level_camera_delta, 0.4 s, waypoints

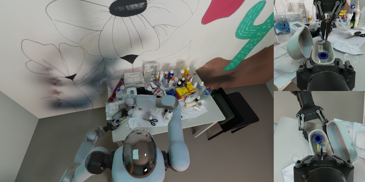R -125 1340 532, -31 94 -13, -41 -1 91, 6. L -161 1386 508, 69 37 62, 67 0 -74, 61. Camera 1410, 1 85 53, 100 -1 0

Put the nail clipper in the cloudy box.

R496510500499500500494 L500500500500499501485
